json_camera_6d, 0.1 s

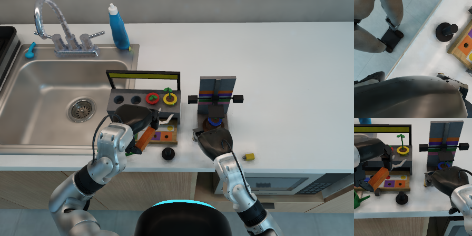R 82 107 744, -26 51 82, -57 -77 30, 93, tips -44 27 119, -49 131 116, -61 44 48. L -75 54 670, 40 65 65, 51 -75 43, 67, tips 43 46 124, 46 122 118, 60 45 47. Camera 722, -2 -51 -86
{"right": {"position": [0.082, 0.107, 0.744], "rotation": [-0.780, 0.389, -0.490, -0.568, -0.768, 0.295], "gripper": 0.093, "thumb": [-0.044, 0.027, 0.119], "index": [-0.049, 0.131, 0.116], "middle": [-0.061, 0.044, 0.048]}, "left": {"position": [-0.075, 0.054, 0.670], "rotation": [-0.765, -0.157, 0.625, 0.506, -0.747, 0.431], "gripper": 0.067, "thumb": [0.043, 0.046, 0.124], "index": [0.046, 0.122, 0.118], "middle": [0.060, 0.045, 0.047]}}

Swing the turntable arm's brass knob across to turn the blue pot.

{"right": {"position": [0.078, 0.101, 0.749], "rotation": [-0.782, 0.419, -0.462, -0.581, -0.759, 0.295], "gripper": 0.096, "thumb": [-0.044, 0.027, 0.119], "index": [-0.049, 0.131, 0.116], "middle": [-0.061, 0.044, 0.048]}, "left": {"position": [-0.075, 0.054, 0.670], "rotation": [-0.764, -0.157, 0.626, 0.506, -0.748, 0.430], "gripper": 0.054, "thumb": [0.043, 0.047, 0.124], "index": [0.046, 0.122, 0.118], "middle": [0.060, 0.045, 0.047]}}
